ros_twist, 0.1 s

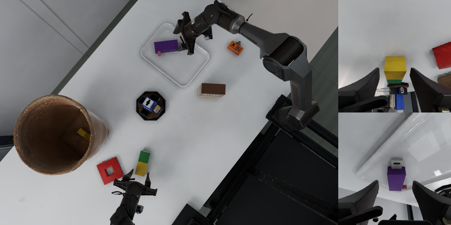R 536 -260 59, 35 36 -86, -72 69 -1, 70. L 310 263 36, 23 -48 -85, 91 42 0, 63. Camera 335 44 938, 5 -6 -100, -77 -64 0

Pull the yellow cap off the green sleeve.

right_twist: {linear: {x: 0.000, y: 0.000, z: 0.000}, angular: {x: 0.00, y: 0.00, z: 0.00}}
right_gripper: {position: 0.070}
left_twist: {linear: {x: 0.003, y: -0.009, z: -0.014}, angular: {x: 0.00, y: 0.00, z: 0.00}}
left_gripper: {position: 0.063}
